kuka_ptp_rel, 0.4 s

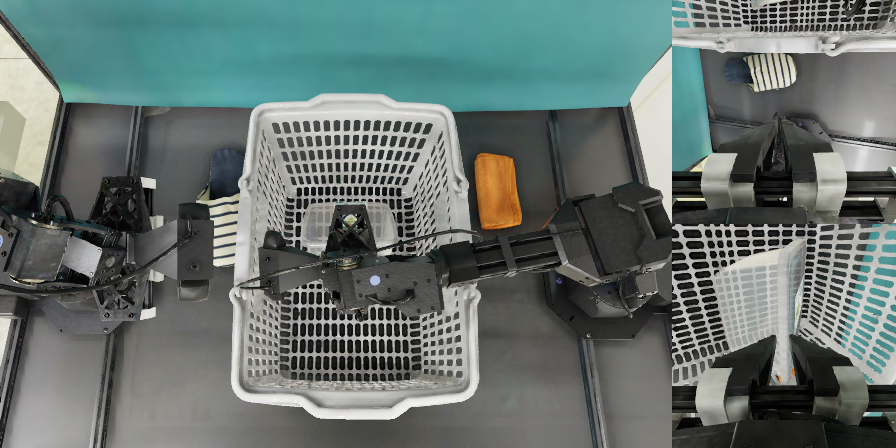R joints 11 25 -26 -30 98 8, 7 -3 213, 51 -2 -86, 86 3 51, 9. L joints -29 -22 2 23 107 -20, -45 231 355, 32 -18 -93, -95 -1 -33, 0. Camera -239 21 953, 35 0 -94, 1 -100 0

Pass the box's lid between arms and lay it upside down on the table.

R: PTP_REL {A1 -7.06, A2 -0.26, A3 -6.64, A4 14.93, A5 3.47, A6 -6.13}
R: GRIP(0.0)
L: PTP_REL {A1 -0.05, A2 -0.13, A3 0.11, A4 0.00, A5 0.04, A6 -0.04}
